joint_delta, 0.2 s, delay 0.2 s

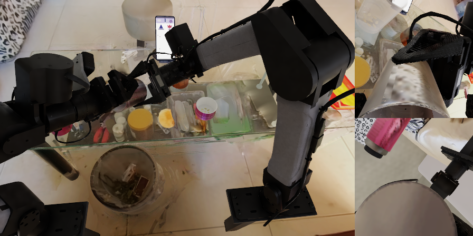R joints 28 112 65 -7 -77 93, 269 55 151, -34 92 -19, -74 -39 -56, 67. L joints -41 51 29 -6 -2 -51, 243 74 186, 68 -56 -48, -12 -73 68, 94. Camera -102 -17 572, 56 -8 -83, -9 -100 3

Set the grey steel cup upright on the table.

R500500500500502500459 L501508494497502508500
